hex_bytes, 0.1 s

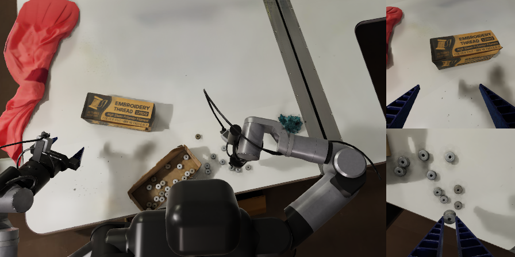R 198 1114 212, 1 100 -1, 74 0 67, 20. L -431 999 248, 27 60 75, 94 1 -35, 103. Camera 1221, 1 96 29, 100 -1 0

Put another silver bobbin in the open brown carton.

8527797B9800800800ED2800800800800800800000
